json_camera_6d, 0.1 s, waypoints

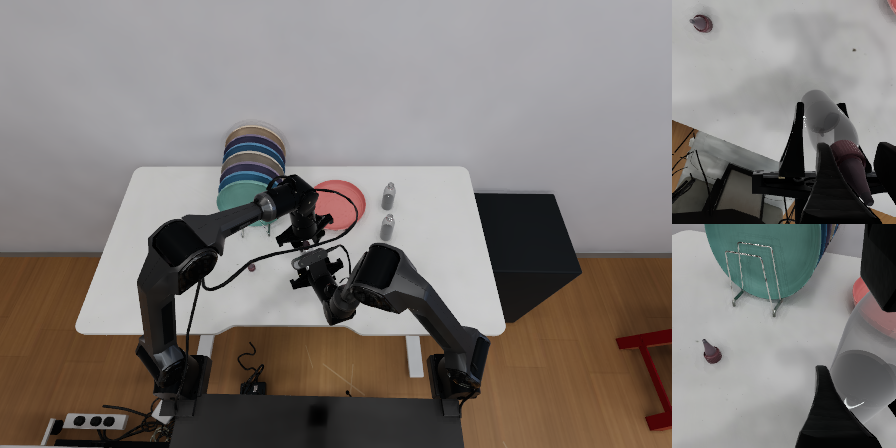R -77 98 1007, -39 -44 81, 90 -38 23, 38. L -74 50 938, 1 52 86, 89 -40 23, 34. Camera 1011, -1 -53 -85
{"right": {"position": [-0.077, 0.098, 1.007], "rotation": [-0.210, -0.816, -0.539, 0.897, -0.380, 0.226], "gripper": 0.038}, "left": {"position": [-0.074, 0.050, 0.938], "rotation": [-0.462, -0.756, 0.464, 0.887, -0.402, 0.227], "gripper": 0.034}}

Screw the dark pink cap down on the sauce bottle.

{"right": {"position": [-0.076, 0.098, 1.008], "rotation": [-0.204, -0.818, -0.538, 0.903, -0.370, 0.220], "gripper": 0.000}, "left": {"position": [-0.077, 0.050, 0.935], "rotation": [-0.469, -0.751, 0.465, 0.883, -0.404, 0.238], "gripper": 0.034}}
